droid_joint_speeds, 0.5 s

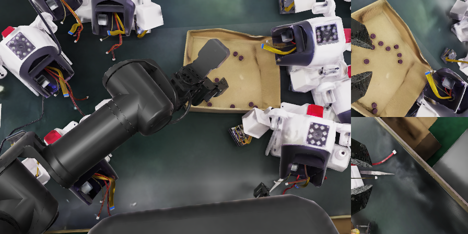R joints 42 -33 35 -124 117 13 72, 108 -226 81, 28 -29 -92, 72 70 0, 32. L joints -29 14 -59 -88 34 52 9, 424 -107 94, 40 -47 -79, -76 -65 0, 42. Camera 159 13 979, 18 -1 -98, -6 -100 0

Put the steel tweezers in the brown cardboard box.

[-0.02, 0.01, -0.01, 0.06, -0.02, 0.00, -0.04, 0.66, 0.00, -0.02, -0.03, 0.08, -0.02, -0.07, -0.02, 0.56]
